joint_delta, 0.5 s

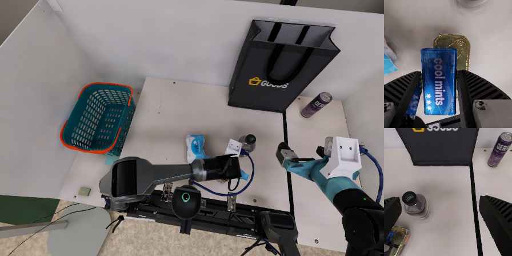R joints 1 41 -66 1 71 1, 204 -276 463, 76 4 -65, 4 -100 -2, 94. L joints -73 108 -89 10 67 -58, 165 -86 242, 21 -9 -97, -30 -95 3, 39. Camera 1 15 947, 41 7 -91, 16 -99 0

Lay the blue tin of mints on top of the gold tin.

R500500500500500500501 L485534464496513512461
